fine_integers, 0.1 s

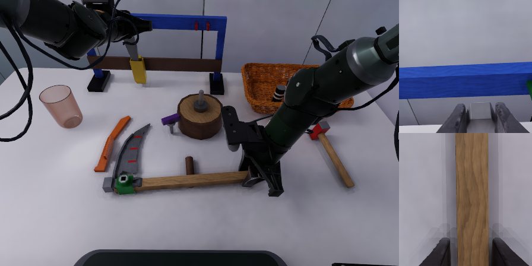R 223 -134 21, -7 26 -96, 99 10 -5, 29. L 520 158 215, 95 -2 -32, -1 -100 2, 21. Camera -19 -18 439, 65 -3 -76, 0 -100 3
22253,-13430,2098,-19546,-21437,-2194,2885,52037,15757,21466,25348,28,18121,2106

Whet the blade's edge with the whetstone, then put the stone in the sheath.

22252,-13456,2091,-19554,-21432,-2190,2821,52070,15512,20362,25531,-61,17771,0
